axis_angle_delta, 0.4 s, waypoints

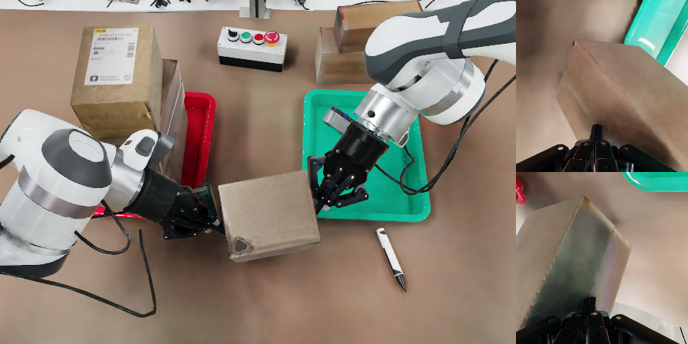R 304 -97 162, -61 56 -55, -34 -82 -46, 1. L 277 62 158, -12 -74 -66, 35 -65 67, 0. Camera -8 -3 860, 49 0 -87, 0 -100 0

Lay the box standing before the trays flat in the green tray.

right position: 3.6 -3.0 1.6; rotation: 0.15 -0.98 -0.15 17.6
left position: 4.8 -5.3 1.5; rotation: 0.03 -0.99 -0.13 17.5; gripper: 0.1
